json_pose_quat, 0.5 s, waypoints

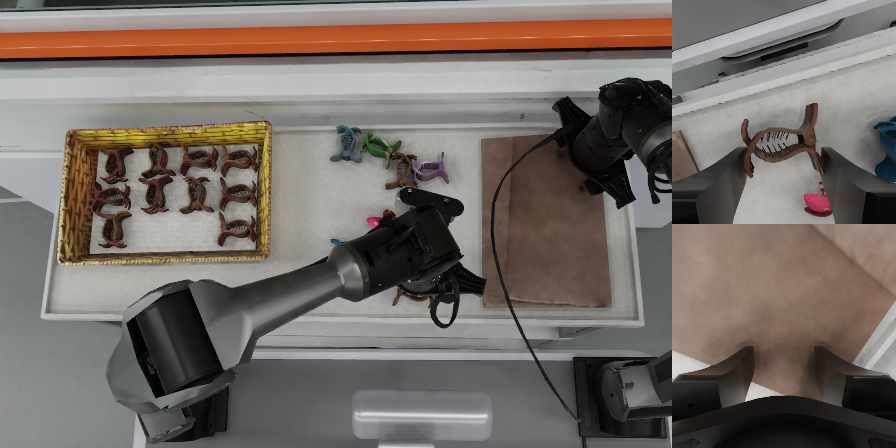R 311 -270 -59, 4 2 -100, 90 44 5, 51. L 149 -32 -16, 0 0 -100, 31 95 0, 53. Camera 3 0 846, 25 8 -96, -2 -100 -9
{"right": {"position": [0.311, -0.270, -0.059], "rotation": [0.014, 0.528, 0.849, 0.019], "gripper": 0.051}, "left": {"position": [0.149, -0.032, -0.016], "rotation": [0.001, 0.157, 0.988, 0.002], "gripper": 0.053}}

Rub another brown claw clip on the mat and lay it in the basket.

{"right": {"position": [0.300, -0.273, -0.062], "rotation": [0.000, 0.521, 0.854, 0.003], "gripper": 0.050}, "left": {"position": [0.149, -0.033, -0.003], "rotation": [0.010, 0.157, 0.987, -0.014], "gripper": 0.012}}
